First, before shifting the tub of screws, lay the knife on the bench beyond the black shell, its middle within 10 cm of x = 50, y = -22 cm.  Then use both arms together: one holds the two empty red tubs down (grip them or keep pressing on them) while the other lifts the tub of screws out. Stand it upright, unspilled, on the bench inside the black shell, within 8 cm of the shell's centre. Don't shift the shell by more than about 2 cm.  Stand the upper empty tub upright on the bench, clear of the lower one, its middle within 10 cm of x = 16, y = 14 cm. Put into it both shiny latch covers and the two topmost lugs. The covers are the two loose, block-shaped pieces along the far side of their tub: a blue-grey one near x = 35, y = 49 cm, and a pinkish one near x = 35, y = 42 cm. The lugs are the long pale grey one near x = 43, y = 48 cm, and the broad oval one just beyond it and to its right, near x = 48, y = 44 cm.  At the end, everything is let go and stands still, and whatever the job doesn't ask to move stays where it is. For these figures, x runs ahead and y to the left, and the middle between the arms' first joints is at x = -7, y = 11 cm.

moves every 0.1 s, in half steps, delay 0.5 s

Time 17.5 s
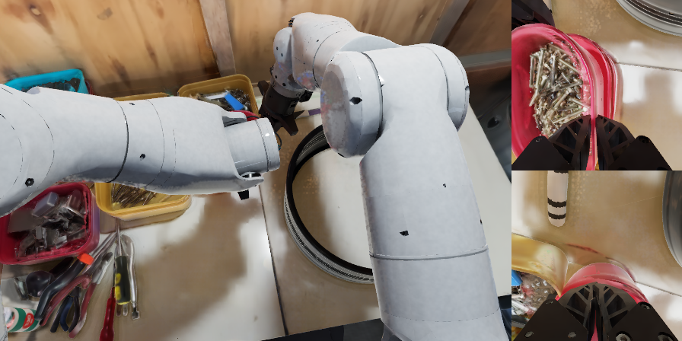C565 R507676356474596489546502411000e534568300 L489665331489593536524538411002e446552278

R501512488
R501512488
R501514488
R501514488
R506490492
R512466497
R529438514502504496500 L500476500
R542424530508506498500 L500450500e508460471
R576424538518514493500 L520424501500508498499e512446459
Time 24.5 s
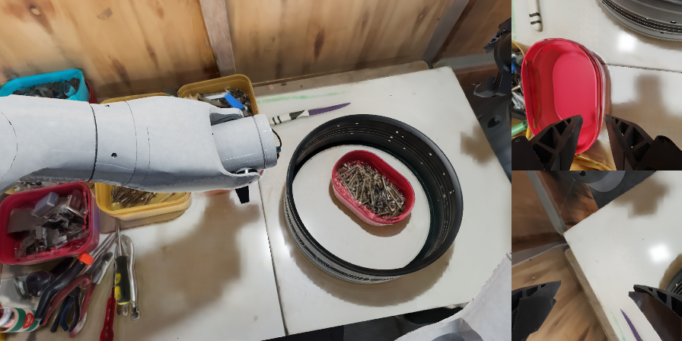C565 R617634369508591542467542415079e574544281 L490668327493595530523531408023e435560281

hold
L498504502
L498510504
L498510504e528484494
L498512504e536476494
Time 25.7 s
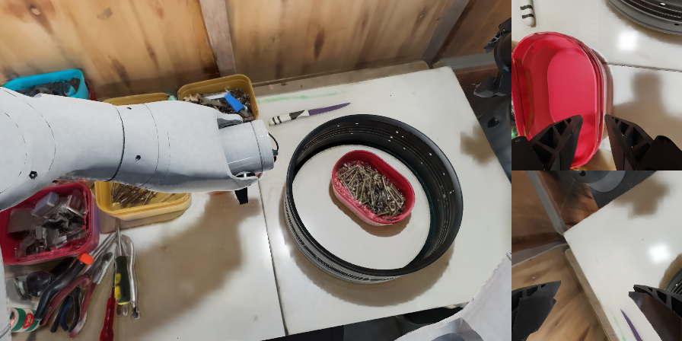C565 R617634369508591542467542415079e574544281 L489673329493595530524531408023e443558281

L498510502
L500512502
L500512504
L498510504
L498506504500500500477
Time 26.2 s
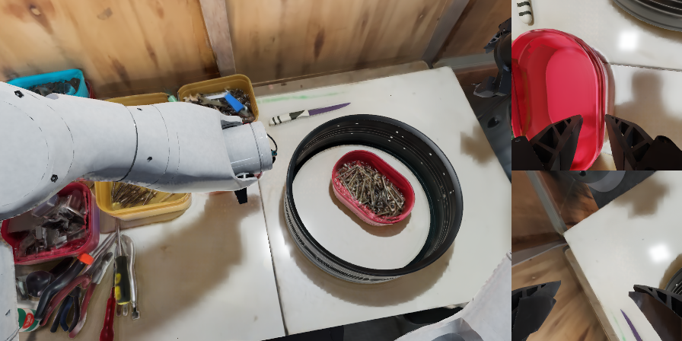C565 R617634369508591542467542415079e574544281 L489676330493595530524531408023e446558281

L500504502500500500477
L500502502500500500489
hold
hold
hold
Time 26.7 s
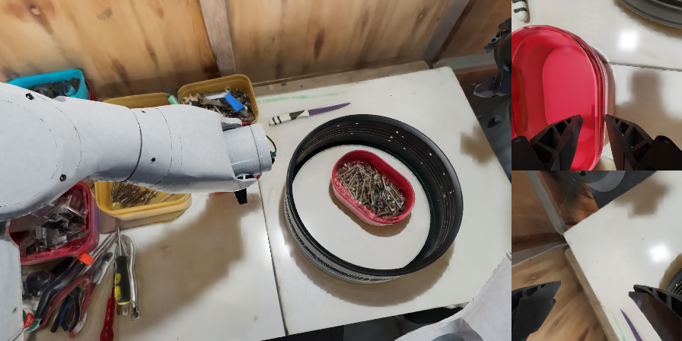C565 R617634369508591542467542415079e574544281 L489678330493595530524531408018e447559281

L498482502
L498464502
L500438502
L502424500
L502414500
L504412500
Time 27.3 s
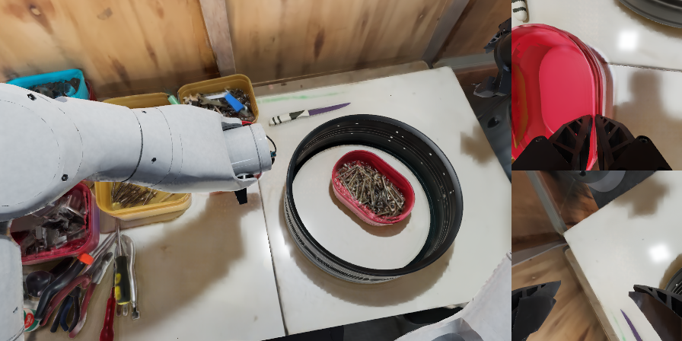C565 R617634369508591542467542415079e574544281 L489678330493595530524530408002e447559281

L504428500e510444463
L502444502e518452467
L498470500
L498488500
hold
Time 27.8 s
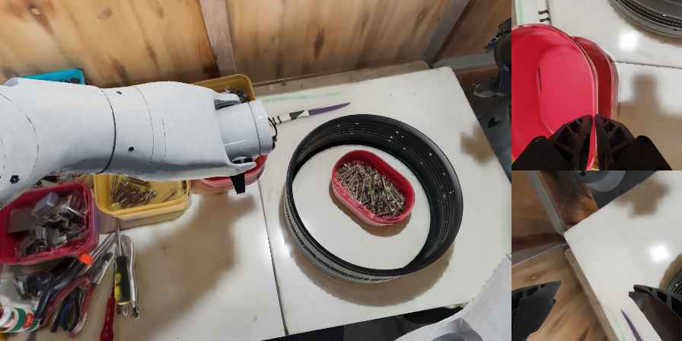C565 R617634369508591542467542415079e574544281 L488662330492595529524530408002e444549276

hold
hold
L498502472500496500499
L495502448500492500499
L491502412498488500499
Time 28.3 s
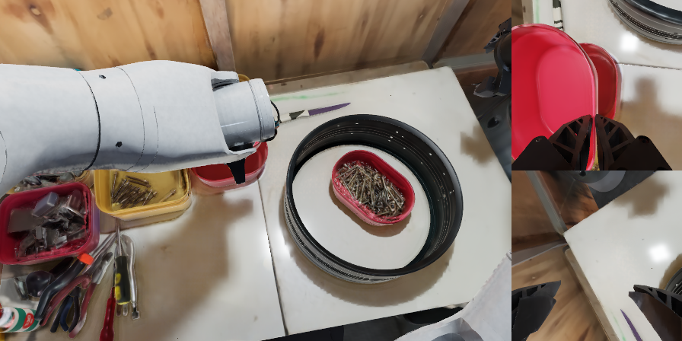C565 R617634369508591542467542415079e574544281 L489653331493595530524531408002e446541271

L490502392500484500499e508458462
L489502376500484502499e516454455
L485502373500484504499
L487504369500484502499
L485504369500484502499
L486534387500488502499
L489566404500490502499e536530530
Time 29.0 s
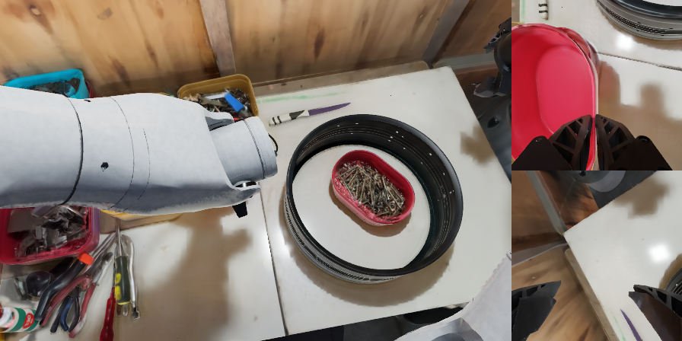C565 R617634369508591542467542415079e574544281 L487654312490595529535531412002e446535266

L491590440498494502499e532566570
L498602468
L499584490
L498562496e495572556
L500538500e471564552
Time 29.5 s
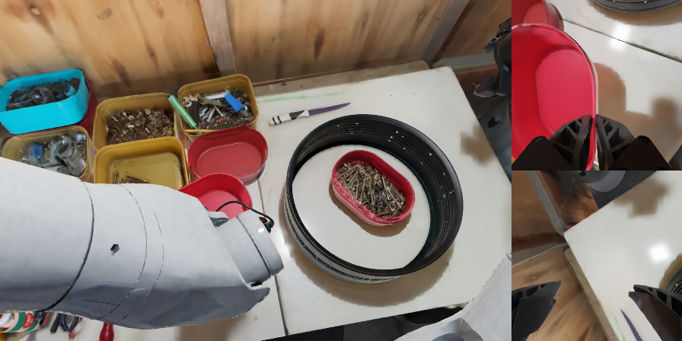C565 R617634369508591542467542415079e574544281 L484659283485595528549532419002e453530258

L501530490
L502516496498500498523
L500506500500500500523e473526520
L500502500500500500517e473522518
L506502496
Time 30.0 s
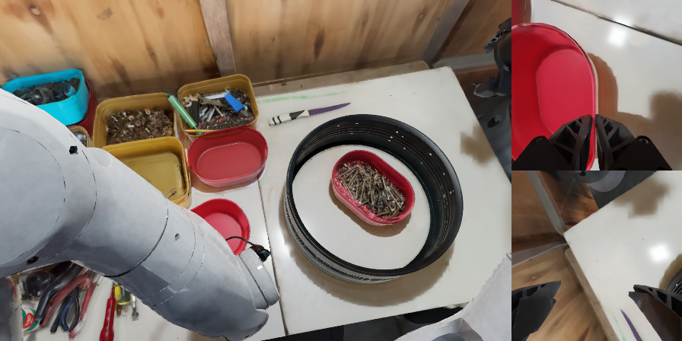C565 R617634369508591542467542415079e574544281 L483678278484595528549532419002e459545272

hold
hold
hold
hold
hold
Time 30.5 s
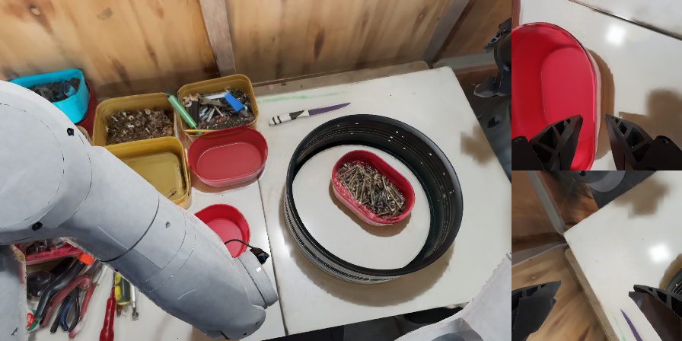C565 R617634369508591542467542415079e574544281 L483681277484595527550531419024e454552277

L504474494
L507448488
L498418492500500498522e437454477
L482400501500500498522e410444465
L437436522496496494513
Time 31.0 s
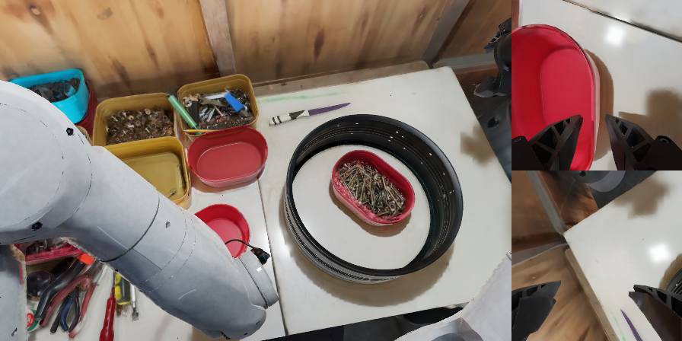C565 R617634369508591542467542415079e574544281 L483680277484595526550531419024e453551277

L396476542494494492500
L364500544490488495500
L364502542490488497500
L366504542490488495500
L368502543492486494500e371536417
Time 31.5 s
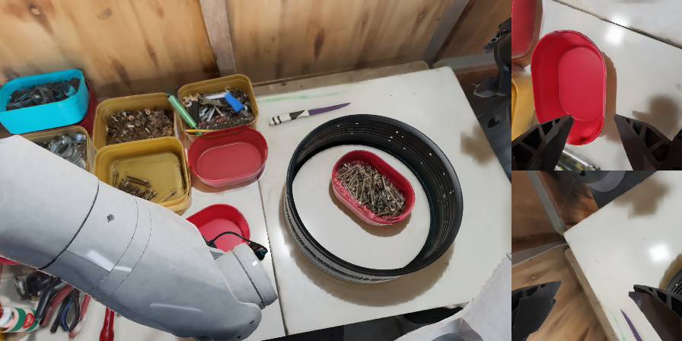C565 R617634369508591542467542415079e574544281 L481665277485596525550529419045e439544272

L368502545492486494500
L370502545492488492500
L368502547492486492500e450516437
L368502547490486493500e482494459
L365498550492488496500
